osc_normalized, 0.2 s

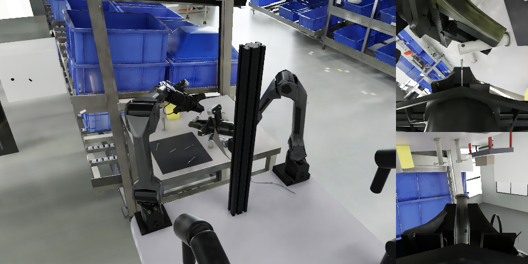R 276 24 121, 75 64 -12, -63 76 12, 13. L 313 -18 161, 18 -77 -61, 52 60 -60, 1. Camera -811 448 870, 77 -31 -56, -38 -93 0

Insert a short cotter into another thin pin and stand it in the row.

[0.008, -0.002, 0.001, -0.003, 0.001, -0.002, 0.82, -0.006, 0.008, 0.001, 0.002, -0.001, -0.003, 1.00]
